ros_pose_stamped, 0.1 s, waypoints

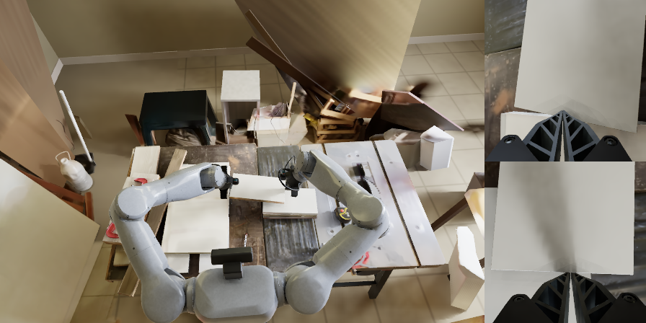R 470 -241 98, 13 27 -96, 99 -13 10, 0. L 508 10 105, 37 -32 -87, -91 7 -41, 0. Camera -184 -30 1271, 57 -2 -82, -6 -100 -2
right_pose: {position: {x: 0.4698, y: -0.2413, z: 0.0982}, orientation: {x: -0.738, y: -0.658, z: -0.137, w: 0.058}}
right_gripper: {position: 0.0000}
left_pose: {position: {x: 0.5076, y: 0.0095, z: 0.1047}, orientation: {x: -0.635, y: 0.730, z: -0.249, w: 0.038}}
left_gripper: {position: 0.0000}

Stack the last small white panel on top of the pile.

right_pose: {position: {x: 0.4474, y: -0.3017, z: 0.1110}, orientation: {x: -0.719, y: -0.675, z: -0.148, w: 0.068}}
left_pose: {position: {x: 0.4678, y: -0.0723, z: 0.1138}, orientation: {x: -0.627, y: 0.735, z: -0.256, w: 0.025}}
